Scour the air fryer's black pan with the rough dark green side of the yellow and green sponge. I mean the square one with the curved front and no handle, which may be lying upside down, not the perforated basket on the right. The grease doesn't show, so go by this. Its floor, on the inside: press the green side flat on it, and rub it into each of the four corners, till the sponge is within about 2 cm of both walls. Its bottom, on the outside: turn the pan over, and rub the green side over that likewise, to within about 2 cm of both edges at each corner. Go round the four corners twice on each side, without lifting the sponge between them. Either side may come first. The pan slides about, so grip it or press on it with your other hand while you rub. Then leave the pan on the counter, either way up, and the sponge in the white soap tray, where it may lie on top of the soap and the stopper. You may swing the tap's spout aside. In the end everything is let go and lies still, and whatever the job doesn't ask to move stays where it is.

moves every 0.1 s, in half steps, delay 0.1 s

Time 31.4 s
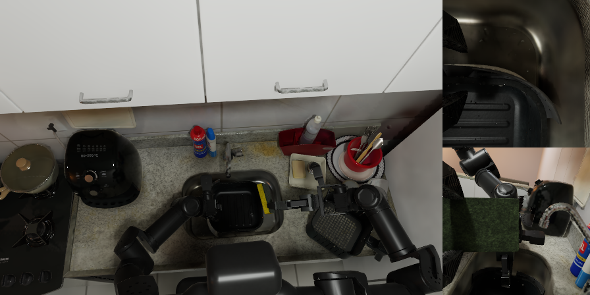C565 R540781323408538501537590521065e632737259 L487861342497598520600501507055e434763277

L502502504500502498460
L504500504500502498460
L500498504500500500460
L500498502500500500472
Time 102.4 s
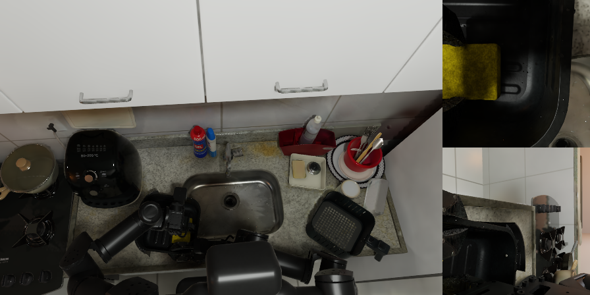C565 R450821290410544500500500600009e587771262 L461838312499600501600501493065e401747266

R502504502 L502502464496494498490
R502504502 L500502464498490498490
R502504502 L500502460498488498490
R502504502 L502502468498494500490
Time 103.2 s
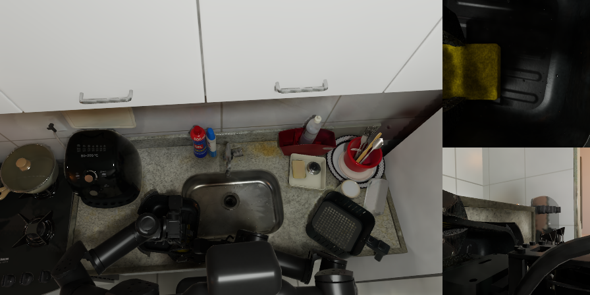C565 R450821289410544499499500600009e587771262 L459838305499600501600500503065e396745260

R504504506 L471504488496512500490
R504504508 L464506492498512502490
R504504508 L458506495498512504490
R504504508 L458506495498510504490
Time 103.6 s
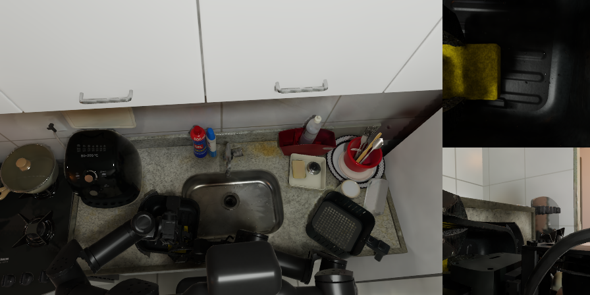C565 R450821289410544499499500600009e587771262 L456838304502600500600498495065e394742260

R504504508 L458504497500510504490
R504504508 L456504499500510504490
R504504508 L454504499498510504490
R504504508 L456504501500510504490
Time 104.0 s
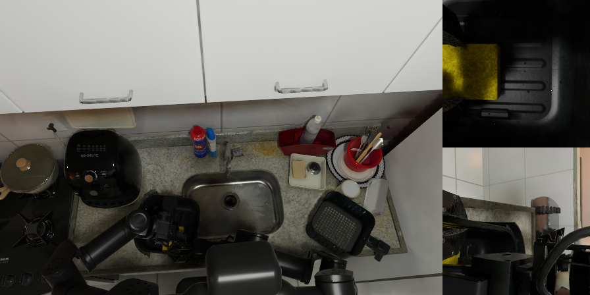C565 R450821289410544499499500600009e587771262 L451838304502600500599498487065e393739260

R504504508 L456504501500508506490
R504504508 L458504499500508506490
R504504508 L462502498500508504490
R504504508 L464502498498506504490
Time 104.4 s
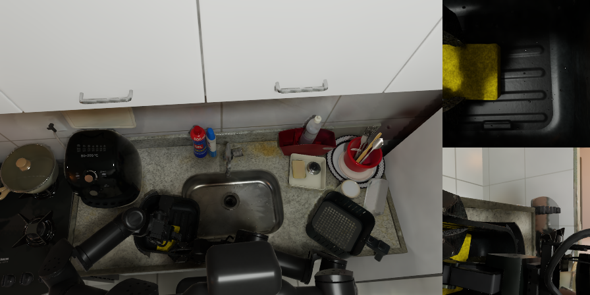C565 R450821289410544499499500600009e587771262 L447838305502600500598498481065e392737260

R504504508 L466502496498506504490
R504504508 L472504496500506504490
R504504508 L472504494500504504490
R504504508 L474502494498504504490
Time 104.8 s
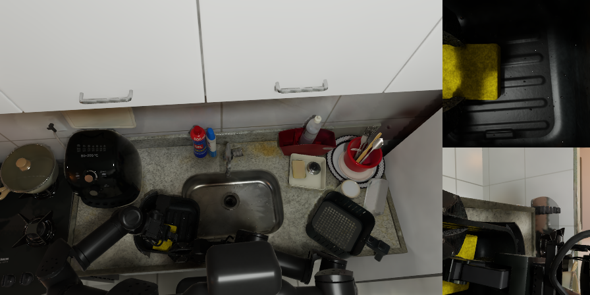C565 R450821289410544499499500600009e587771262 L443838306502600500598498478065e391736260

R504504508 L474502494498506504490
R504504508 L474504494498506504490
R504504508 L474504494
R503504510 L474504494498504504490
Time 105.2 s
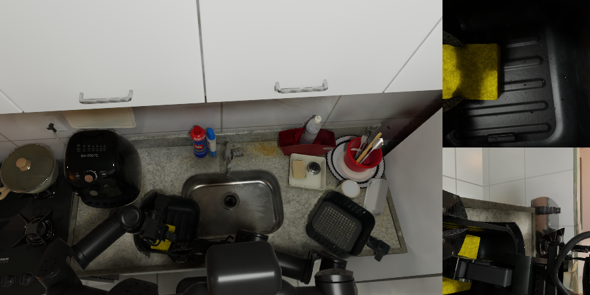C565 R450821289410544499499500600009e587771262 L441838306502600500597498475065e391735260

R503504510 L474504494498504504490
R504504508 L472502494500504504490
R504504508 L470502494500504504490
R503504510 L472502492498506504490
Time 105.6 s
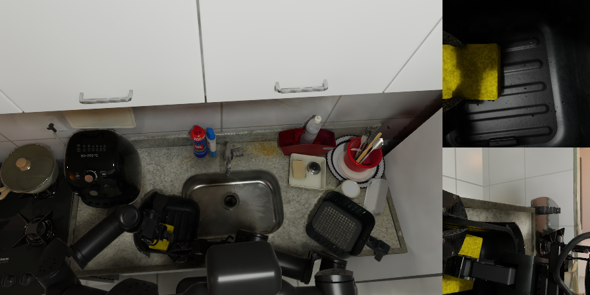C565 R450821289410544499499500600009e587771262 L439838307502600500596498473065e390735260

R503504510 L479504491498504504490
R503504510 L478504493
R503504510 L478504493498504504490
R503504510 L482504493
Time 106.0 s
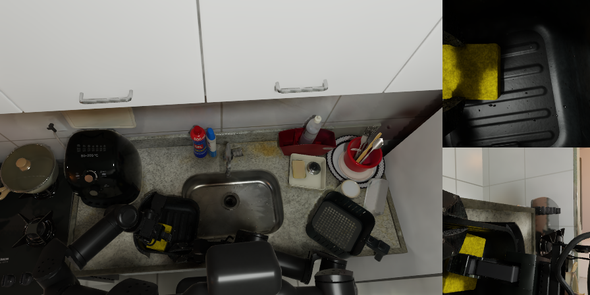C565 R450821288410544499499500600009e587771262 L437839307501600500596499471065e390734260

R505504510 L482502493
R505504510 L485504491
R503504510 L487504491
R503504510 L500500500500500500490
R505504510
R505504510
R503504510
R503504510
R505504510
R505504510
R505504510
R503504510
R503504510
R505504510
R505504510
R505504510 L506492504500498500490
R503504510 L513484511500494500490
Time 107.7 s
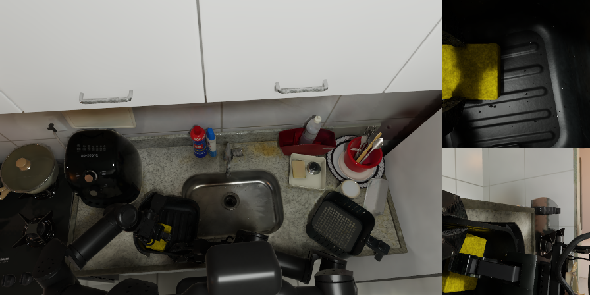C565 R450821288410544499499500600009e587771262 L437838307501600500596499471065e390734260

R503504510 L519478517500494500490
R505504510 L521478521502494498490
R505504510 L522476525502492498490
R505504510 L520476525502492498490
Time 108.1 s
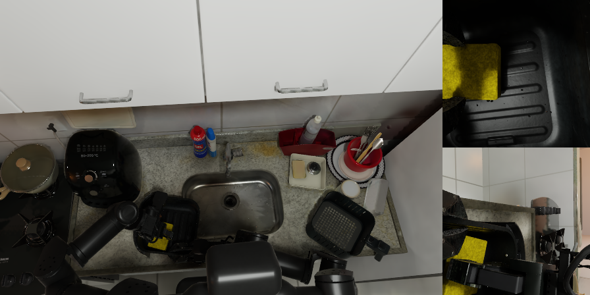C565 R450821288410544499499500600009e587771262 L439835308501600499597499475065e391734262

R503504510 L518480525502494498490
R503504510 L513476521
R505504510 L513470519502496498490
R505504510 L513468519
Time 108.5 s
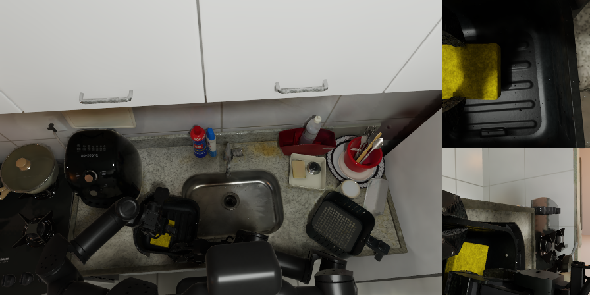C565 R450821288410544499499500600009e587771262 L442831310501600498598499478065e391734263

R503504510 L513466519504496500490
R503504510 L511466519504496500490
R505504510 L511466517502496498490
R505504510 L507470516
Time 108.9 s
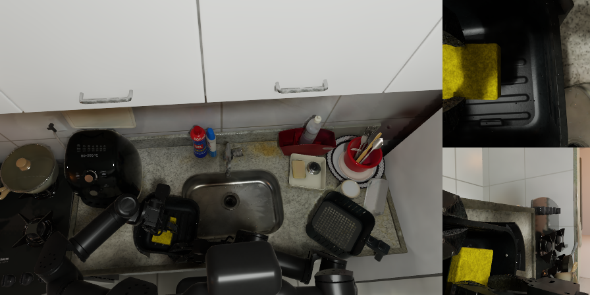C565 R450821288410544499499500600009e587771262 L444826312501600499598499480065e391733264

R503504510 L505470516
R503504510 L501468512
R505504510 L499464510
R505504510 L499464510504498500490
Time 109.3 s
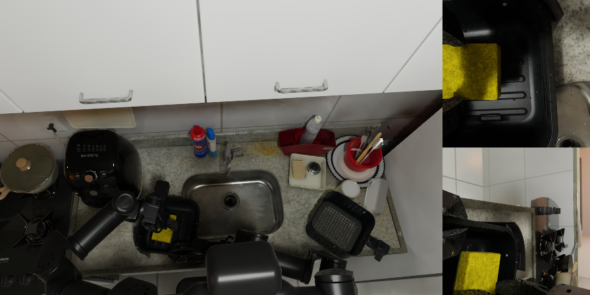C565 R450821288410544499499500600009e587771262 L445821313501600499598498481065e390731265

R503504510 L499464510
R503504510 L499464510
R505504510 L499464510
R505504510 L500472508
